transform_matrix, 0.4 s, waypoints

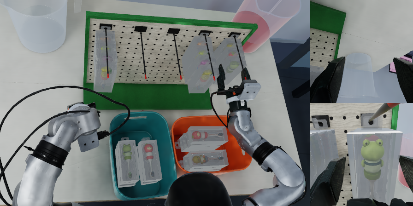R 431 -215 284, 99 5 16, 5 -100 0, 67. L 308 229 214, 43 17 -89, -36 93 1, 60. Camera 8 211 978, 39 -24 -89, -7 -97 23
right matrix: -0.157 0.054 0.986 0.431 -0.012 -0.999 0.053 -0.215 0.988 -0.003 0.157 0.284; gripper: 0.067
left matrix: -0.827 -0.361 0.432 0.308 -0.317 0.932 0.174 0.229 -0.465 0.007 -0.885 0.214; gripper: 0.060

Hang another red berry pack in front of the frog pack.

right matrix: 0.039 0.167 0.985 0.364 0.201 -0.967 0.156 -0.219 0.979 0.192 -0.071 0.265; gripper: 0.068
left matrix: -0.826 -0.362 0.432 0.308 -0.317 0.932 0.175 0.229 -0.466 0.008 -0.885 0.214
